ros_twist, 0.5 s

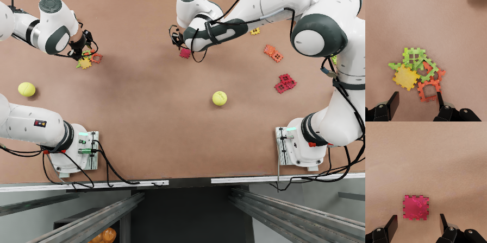R 425 -13 46, -1 0 -100, -28 -96 1, 68. L 403 469 78, 8 10 -99, 85 -52 1, 61. Camera -168 23 1052, 22 -1 -97, -3 -100 0

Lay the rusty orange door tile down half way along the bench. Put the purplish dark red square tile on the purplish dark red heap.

right_twist: {linear: {x: 0.000, y: 0.000, z: -0.029}, angular: {x: 0.00, y: 0.00, z: 0.00}}
right_gripper: {position: 0.069}
left_twist: {linear: {x: 0.008, y: -0.014, z: -0.091}, angular: {x: -0.01, y: 0.01, z: 0.22}}
left_gripper: {position: 0.061}
